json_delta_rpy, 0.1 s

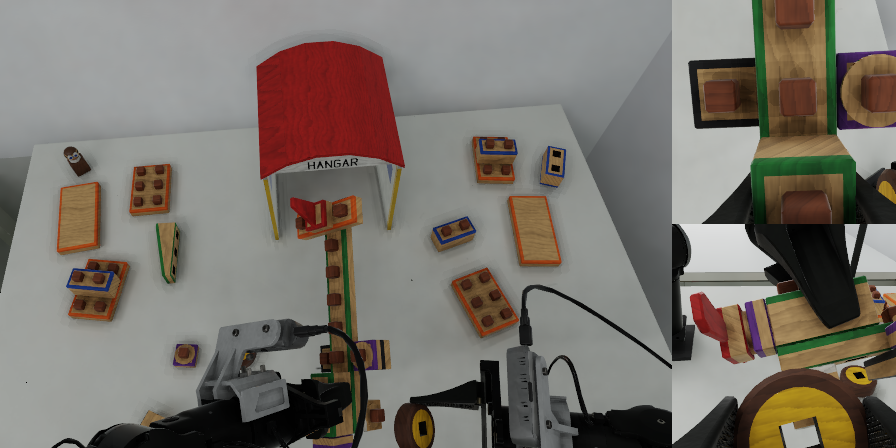R 116 -66 186, 22 95 -20, 97 -21 8, 51. L 159 29 189, 30 -72 -63, -23 -70 68, 31. Camera 31 36 772, 50 -6 -86, -11 -99 0

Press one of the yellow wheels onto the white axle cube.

{"right": {"position": {"x": 0.5, "y": 2.1, "z": 0.7}, "rotation": {"roll": -0.2, "pitch": 0.5, "yaw": -0.4}, "grip": 0.12}, "left": {"grip": 0.00}}
